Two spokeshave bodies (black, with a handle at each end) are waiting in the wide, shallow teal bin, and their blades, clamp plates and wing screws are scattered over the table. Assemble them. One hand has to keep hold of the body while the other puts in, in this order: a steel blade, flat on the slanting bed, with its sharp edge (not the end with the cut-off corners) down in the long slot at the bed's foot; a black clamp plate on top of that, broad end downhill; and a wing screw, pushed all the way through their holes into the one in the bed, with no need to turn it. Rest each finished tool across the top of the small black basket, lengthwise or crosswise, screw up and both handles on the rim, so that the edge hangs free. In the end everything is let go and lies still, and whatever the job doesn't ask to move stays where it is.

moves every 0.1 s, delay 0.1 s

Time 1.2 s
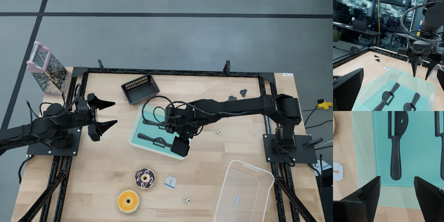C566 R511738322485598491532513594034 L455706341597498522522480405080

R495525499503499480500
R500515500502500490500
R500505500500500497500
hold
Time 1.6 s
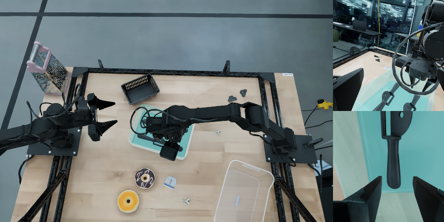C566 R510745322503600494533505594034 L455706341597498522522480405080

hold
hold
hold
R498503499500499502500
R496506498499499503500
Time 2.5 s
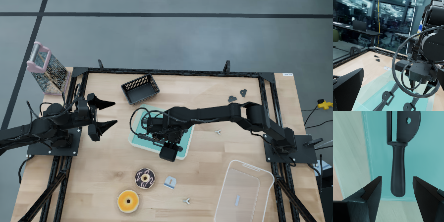C566 R508748321498600491531509595034 L455706341597498522522480405080

R501520500
R500515500
R500508500500500500487
R500503500500500500487
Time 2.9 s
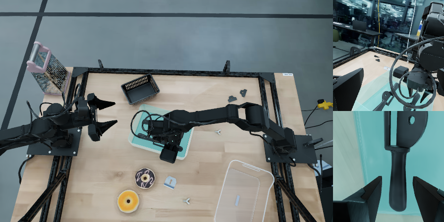C566 R508754321498600491531509595031 L455706341597498522522480405080

R501501500500500500484
R500500500500500500491
R500500500500500500482
R500500500500500500482
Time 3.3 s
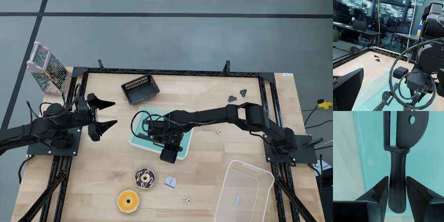C566 R508755321498600491531509595019 L455706341597498522522480405080

R500493500500500500483
R500486500
R499468500
R500455500
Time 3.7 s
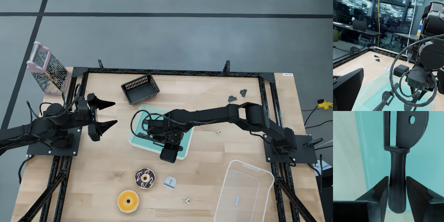C566 R508751321498600491531509595018 L455706341597498522522480405080

R499455500498500501490 L507494502503502504493
R500463500497501501490 L514488504506504508493
R506465503495502501490 L532493509509508511489
R514462506494503501490 L546503513509511514492
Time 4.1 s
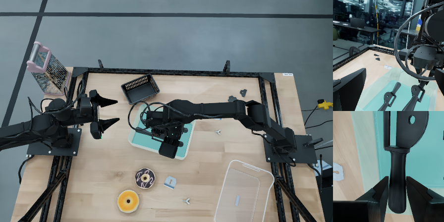C566 R508735321497599488532512594018 L460704342598505519519486403073

R529475512493505501490 L555510516509516513489
R539489517494507501490 L558512516508520513492
R544503520494508501490 L558514517506523510488
R543507520494509502490 L559512515504525508492
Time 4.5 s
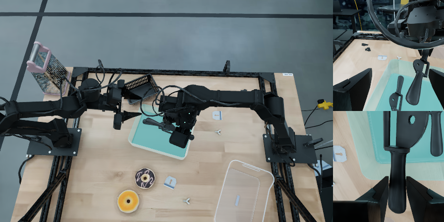C566 R520726327495598480540520590018 L482709348597523497497499400060

R540508517494509502490 L556515516502525505489
R536507516495509502490 L553514514501525502492
R529506512496507502490 L544517513499522500491
R523504510497506502490 L536517510498519499495
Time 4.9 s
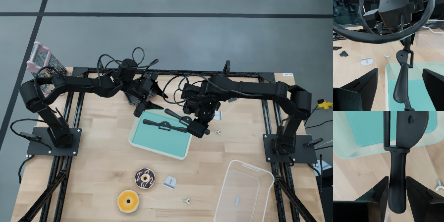C566 R536729333490596474550528582018 L503715355589529466464500407047

R511502505498503501490 L520521504498514499500
R503500502 L507521501498510499500
L500514500499505499500
L500504501
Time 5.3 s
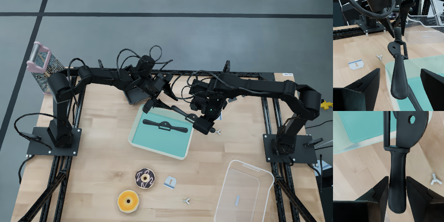C566 R540729335487595472553530579018 L510724356582527449448498415044

hold
hold
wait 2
L505509495500502497500
L510517489500504494500
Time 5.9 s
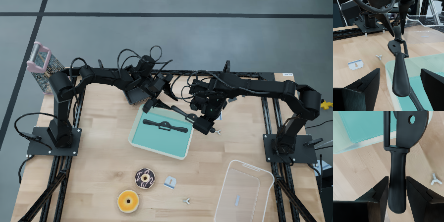C566 R540729335487595472553530579018 L511724356582526449447499415044

L515516486500503496500
L519509486
L516504489
L511502493
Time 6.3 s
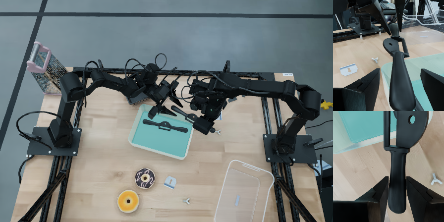C566 R540729335487595472553531579018 L516730351581523446444501417044

L505501498500500500479
L502500500500500500479
L500500500500500500475
L500500500500500500486
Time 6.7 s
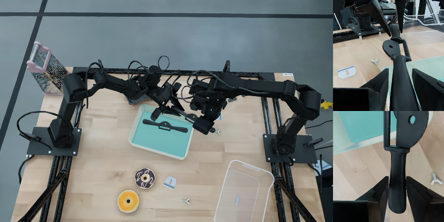C566 R540729335487595472553531579018 L519730350581523446444501417022

L500501500500500500482
L500500500500500500482
R500500501501501500514 L499501500500500500483
R500500500500500500505
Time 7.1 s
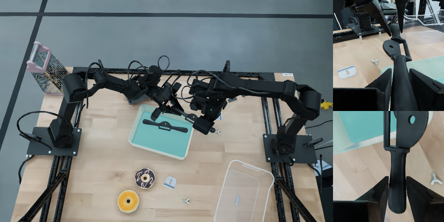C566 R540729335487595472553531579019 L518730350581523446444501417019

R501500500500500500519
R501500500500500500513
R504486504500500499509
R505471509
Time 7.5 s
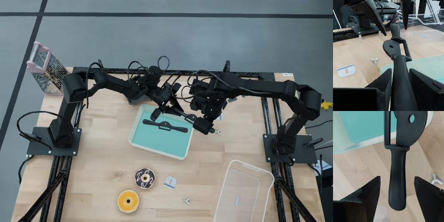C566 R540728336487595472552531579037 L518731350581523446445501417019

R499471500502492501500 L500499500494500504490
R492480489504484502500 L500500500487500508490
R480493470506471504506 L500499500483501511490
R472503458507463504506 L500501499483501511490
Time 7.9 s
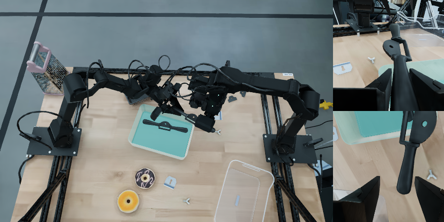C566 R537718332490596474534528590040 L518730350579522443445484418019

R467509450508458504506 L500500500484501511490
R465511449507457505500 L500500499484501511490
R465511448507458505505 L500500499490501506490
R465513448507459505500 L500501499496501502490
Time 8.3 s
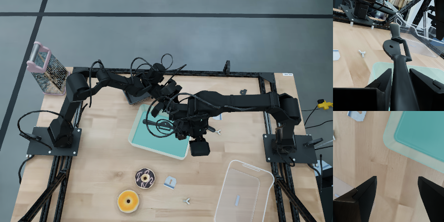C566 R525722314498598478483521596046 L518730350576521438448462423019

R466516449507461505505
R466519451507462505500
R469526455506465506500
R471532459505467508500
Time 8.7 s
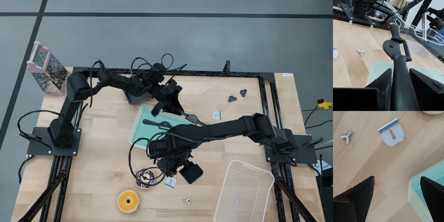C566 R511731291501599487429510570051 L518730350576520438448460424019

R483538476505474504500
R493541491506480500500
R498535499504486499500
R499528500503490500500
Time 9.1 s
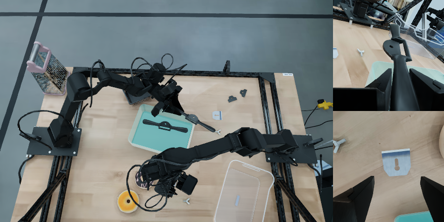C566 R507745285501600493412504548051 L518730350576520438448460424019

R500515500501494501500
R501505500
hold
hold
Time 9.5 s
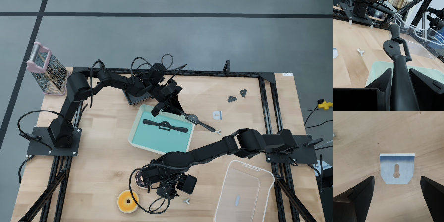C566 R507751285501600494409503541051 L518730350576520438448460424019

hold
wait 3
R500504501500500501505
R500507501499499502505
R500509502498499503500
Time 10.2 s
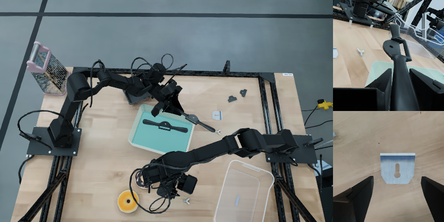C566 R507752286500600494409502540055 L518730350576520438448460424019

R500509502497499504500
R500510501
R500510500
R499507500
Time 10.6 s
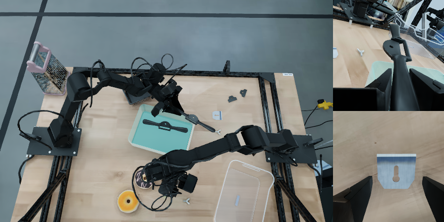C566 R507755286496600491408500540055 L518730350576520438448460424019

R500507500
R500504500500500500490
R500502500500499499490
R500501500500499500487
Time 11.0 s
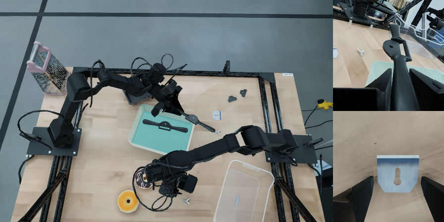C566 R507757286496600491408500540049 L518730350576520438448460424019

R500501500500500500492
R500501500500500500460
R500500500500500500460
R500496500500500500460
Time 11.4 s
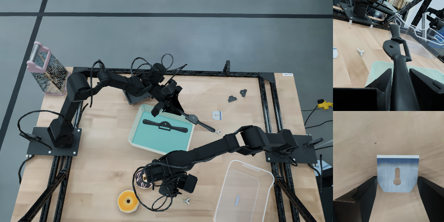C566 R507757286496600491408500539044 L518730350576520438448460424019

R500493500
R499480500500498500490
R500471500501496500490
R503460509500496500490
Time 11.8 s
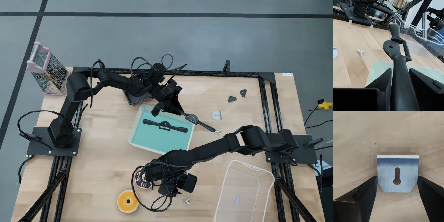C566 R506750286497600491407500537044 L518730350576520438448460424019

R508456519500497499490
R513460536500500499490
R518466546
R521473552500503499490
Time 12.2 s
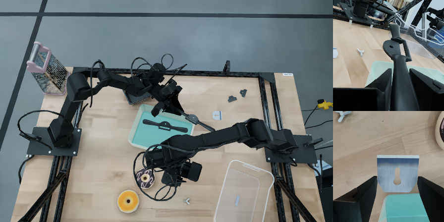C566 R510736296499600491406502535044 L518730350576520438448460424019

R521476554500505499490
R523478554500506499490
R523480554500506499490
R523482555500507499490
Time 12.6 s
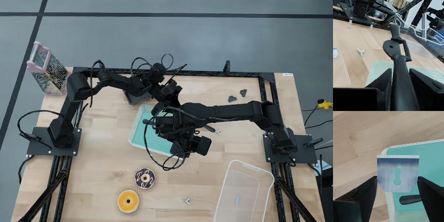C566 R518726317499600490409503542044 L518730350576520438448460424019

R522482555499508499490
R522485554499508499490
R522487553499508500490
R517498542499507500490
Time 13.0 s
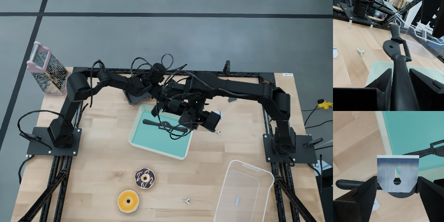C566 R528718342499599489415505553044 L518730350576520438448460424019

R513508532499505500490
R507518516500500499490
R502522505500498500490
R500513499
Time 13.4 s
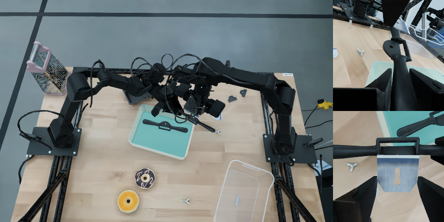C566 R532723350499599488417506555044 L518730350576520438448460424019

R500504500
hold
hold
hold
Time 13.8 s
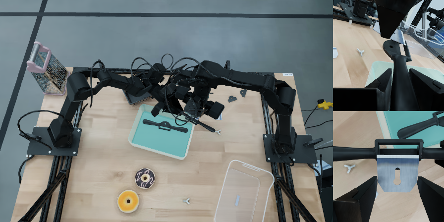C566 R532725350499599488416506554044 L518730350576520438448460424019

hold
R500503502501499500490
R501506504502499500490
R501507502
R500506500
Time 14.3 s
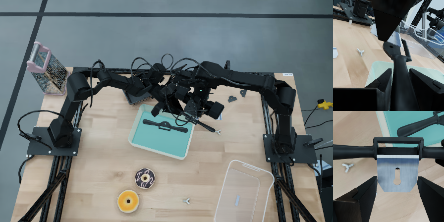C566 R532727351499599489416505554044 L518730350576520438448460424019

R499506499
R499506498
R499505497
R499505497
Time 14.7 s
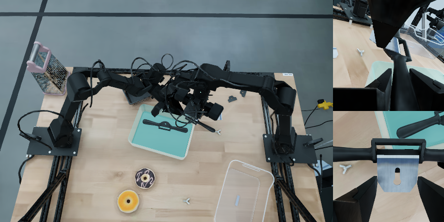C566 R532729350499599489415505553044 L518730350576520438448460424019

R498503497
R498501496
R498500496
R498500496
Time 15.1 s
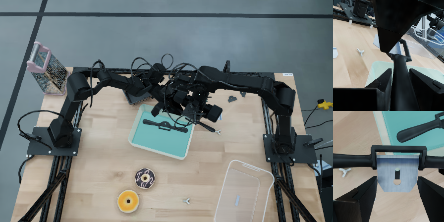C566 R531729348499599489415505553044 L518730350576520438448460424019

R499500498
hold
hold
hold
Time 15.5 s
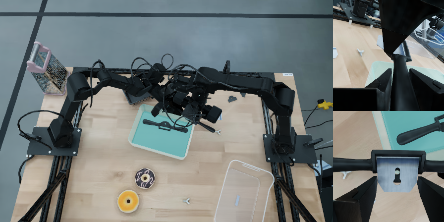C566 R530729348499599489415505553044 L518730350575520438448460424019

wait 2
R500500500500500499514
hold
R500500500500500500508
hold
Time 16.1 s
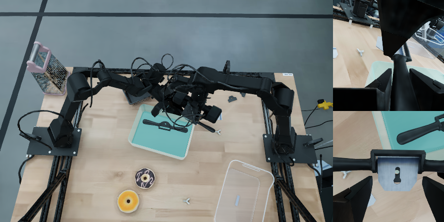C566 R530729348500599490415505553055 L518730350575520438448460424019

R500495500
R501490500
R509496508500503500500
R520505515500507500500
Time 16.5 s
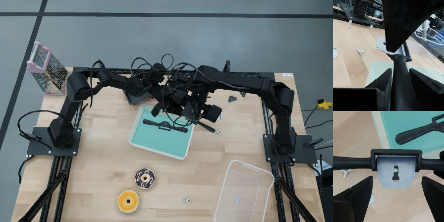C566 R531727348499599490416505554053 L518730350575520438448460424019

R532513525500511500492
R538515531501514500492
R544516535502502501491
R546517537503489502495
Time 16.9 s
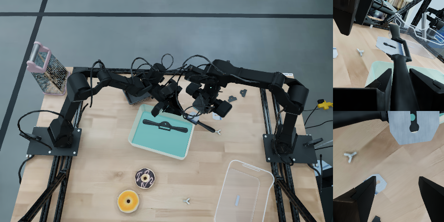C566 R544732358498600490424505565046 L518730350575520438448460424019

R547518537504471502494
R547518537505460502500
R545518535505456502494
R544518534505458501495
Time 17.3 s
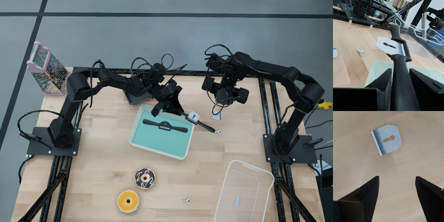C566 R563738372497600493404499529039 L518730350575520438448460424019

R537517529504464501495
R531516525503469500500
R519517515502474500500
R511519508501477500500
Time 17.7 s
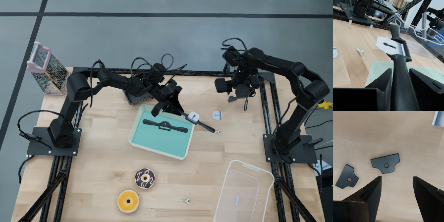C566 R577745383497600495402496481034 L518730350575520438448460424019

R503512501500487500500
R501504501500496500500
hold
hold
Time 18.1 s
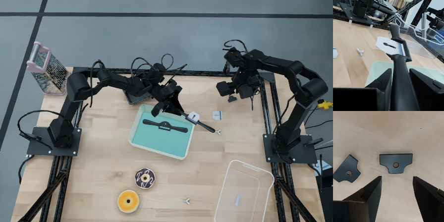C566 R579749385498600495406496466034 L518730350575520438448460424019

hold
hold
R499504501501498500500
R498509502
R499512502500497500500
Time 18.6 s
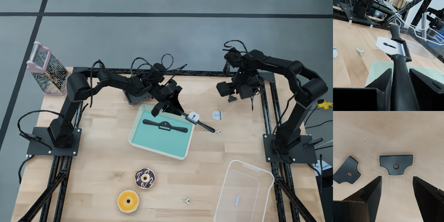C566 R579750385498600495406496466034 L518730350575520438448460424019

R498512503500497501500
R499511501
R501510500
R500508500
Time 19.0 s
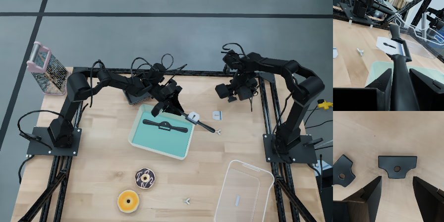C566 R578754385497600495408496462034 L518730350575520438448460424019

R500507500
R500503500500500500489
R500501499500500500489
R501500499500500500487
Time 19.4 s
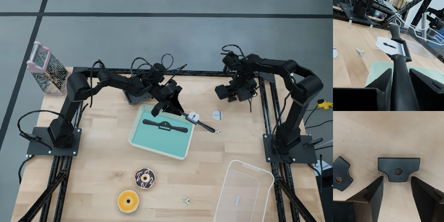C566 R578756386497600495407496462027 L518730350575520438448460424019

R501500500500500500493
R500500499500500500489
R500500500500500500490
R500496500500500500490
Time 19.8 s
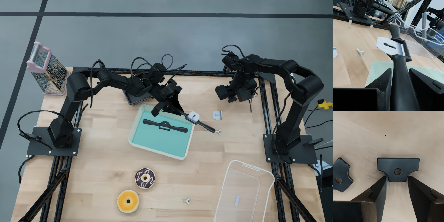C566 R578756385497600495408496462023 L518730350575520438448460424019

R500492500
R490488494500505500490
R482485486499510499490
R471479478499516499490
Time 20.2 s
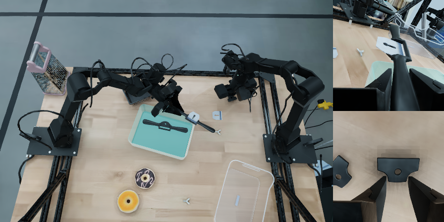C566 R575752383497600495405496468023 L518730350575520438448460424019

R465474473499519499490
R460470468499522499490
R458469467499524498490
R457469467499525498490
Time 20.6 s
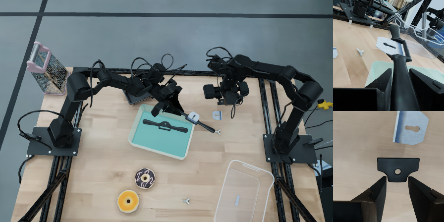C566 R561743373499600496400498492023 L518730350575520438448460424019

R457469467499525498490
R459471467499525499490
R460472468499524499490
R465477472500522498490
